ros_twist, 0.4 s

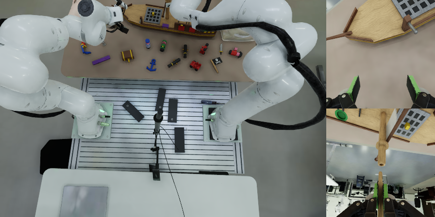R 585 -40 291, 63 9 -77, -19 98 -5, 10. L 474 228 110, 48 -19 -86, -56 -81 -14, 87. Camera -240 -26 1003, 25 0 -97, 3 -100 1

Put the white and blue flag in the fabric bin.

right_twist: {linear: {x: -0.013, y: -0.031, z: 0.012}, angular: {x: 0.11, y: 0.04, z: -0.13}}
right_gripper: {position: 0.000}
left_twist: {linear: {x: 0.000, y: 0.000, z: 0.000}, angular: {x: 0.00, y: 0.00, z: 0.00}}
left_gripper: {position: 0.087}
